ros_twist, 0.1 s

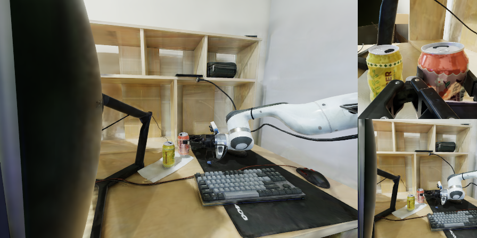R 750 240 110, 33 94 -3, 94 -33 -1, 55. Camera 128 381 338, 97 -16 -16, -16 -99 0

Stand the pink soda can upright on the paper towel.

twist: {linear: {x: 0.001, y: 0.000, z: -0.021}, angular: {x: -0.02, y: 0.04, z: 0.00}}
gripper: {position: 0.015}
